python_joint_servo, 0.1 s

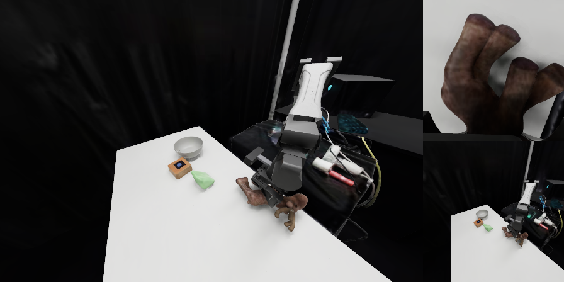R joints 26 120 86 -54 12 103, 366 188 51, 13 -16 -98, -97 -23 -10, 50. Camera 654 280 458, -41 -73 -55, -85 52 -5
arm.servo_j([0.457, 2.096, 1.508, -0.935, 0.204, 1.802])
arm.gripper.move(0.050)

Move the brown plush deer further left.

arm.servo_j([0.458, 2.058, 1.540, -0.938, 0.200, 1.803])
arm.gripper.move(0.010)
